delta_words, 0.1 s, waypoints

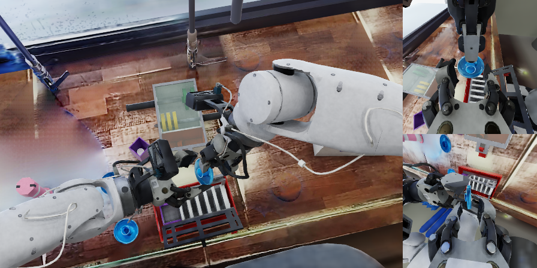R 20 682 212, -40 90 -16, 84 43 34, 35. L -2 706 205, 90 24 37, 38 -1 -93, 58. Camera 898, 0 92 38, 100 0 0

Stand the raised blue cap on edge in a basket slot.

R up 1 tipaway 0 open 1 L right 3 up 3 away 1 tipaway 0 close 41
